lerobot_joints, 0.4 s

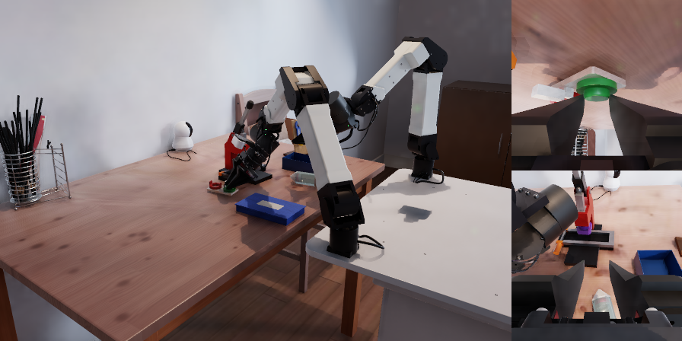R joints 57 94 51 -1 46 35, 317 -39 142, 88 4 -48, 3 -100 -4, 30. L joints -35 129 92 -46 -45 -83, 433 157 29, 45 54 -71, -78 62 -1, 24. Camera -343 1109 502, 55 -77 -33, -81 -58 1
{"right_j1.pos": 56.7, "right_j2.pos": 93.5, "right_j3.pos": 51.0, "right_j4.pos": -1.0, "right_j5.pos": 46.1, "right_j6.pos": 34.8, "right_grip.pos": 35, "left_j1.pos": -34.6, "left_j2.pos": 128.7, "left_j3.pos": 91.9, "left_j4.pos": -45.9, "left_j5.pos": -45.2, "left_j6.pos": -82.6, "left_grip.pos": 27}

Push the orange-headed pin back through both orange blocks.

{"right_j1.pos": 56.7, "right_j2.pos": 93.5, "right_j3.pos": 51.0, "right_j4.pos": -1.0, "right_j5.pos": 46.1, "right_j6.pos": 34.8, "right_grip.pos": 37, "left_j1.pos": -34.6, "left_j2.pos": 128.9, "left_j3.pos": 91.7, "left_j4.pos": -46.9, "left_j5.pos": -47.9, "left_j6.pos": -83.0, "left_grip.pos": 0}
